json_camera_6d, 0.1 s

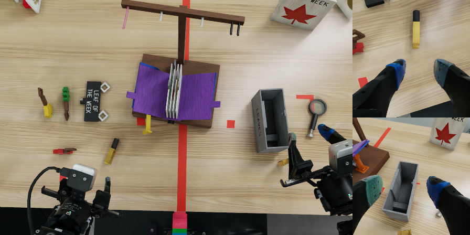R 242 26 642, -25 -79 55, 96 -26 7, 51. L -169 131 750, 21 -46 86, 95 30 -7, 35. Camera 822, 0 -22 -98
{"right": {"position": [0.242, 0.026, 0.642], "rotation": [-0.087, -0.551, -0.830, 0.963, -0.259, 0.071], "gripper": 0.051}, "left": {"position": [-0.169, 0.131, 0.750], "rotation": [0.228, -0.837, -0.498, 0.951, 0.300, -0.069], "gripper": 0.035}}

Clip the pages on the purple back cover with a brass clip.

{"right": {"position": [0.242, 0.026, 0.642], "rotation": [-0.087, -0.551, -0.830, 0.963, -0.259, 0.071], "gripper": 0.052}, "left": {"position": [-0.168, 0.111, 0.766], "rotation": [0.239, -0.809, -0.537, 0.946, 0.319, -0.059], "gripper": 0.034}}
